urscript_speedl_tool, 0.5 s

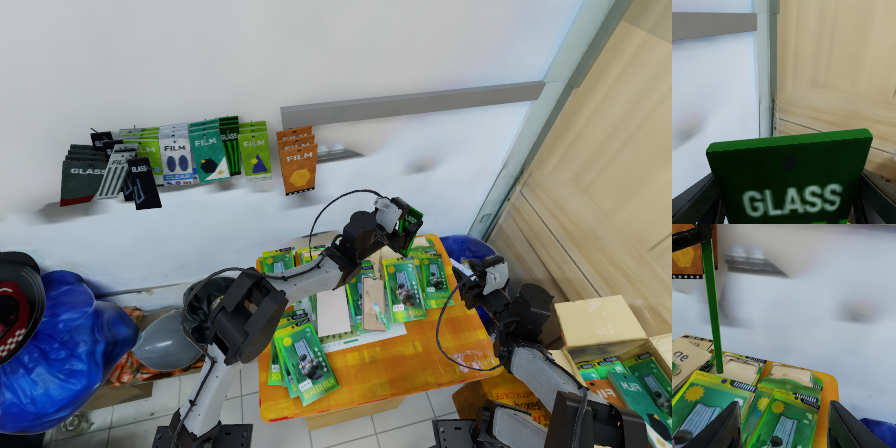R 334 690 432, -36 16 92, 92 -9 38, 45. L 198 629 543, 78 4 62, 62 -6 -78, 66. Camera 869, 2 77 63, 100 -2 0

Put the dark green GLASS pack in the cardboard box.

speedl(in_tool([0.006, -0.012, 0.040, 0.13, 0.05, 0.08]), a=5) # right
rq_move(136) # right
speedl(in_tool([-0.005, 0.036, 0.032, -0.09, 0.00, -0.02]), a=5) # left
rq_move(98) # left
